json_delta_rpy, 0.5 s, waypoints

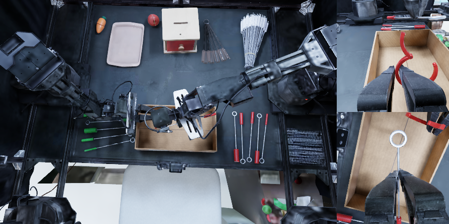R -175 -5 150, -9 25 -96, 94 35 0, 0. L -139 74 94, 0 -100 -9, -100 0 1, 5. Camera -312 20 831, 25 2 -97, 4 -100 -1

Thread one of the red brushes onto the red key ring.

{"right": {"position": {"x": 1.9, "y": 25.2, "z": -17.9}, "rotation": {"roll": 2.1, "pitch": 1.2, "yaw": -2.7}}, "left": {"grip": 0.00}}
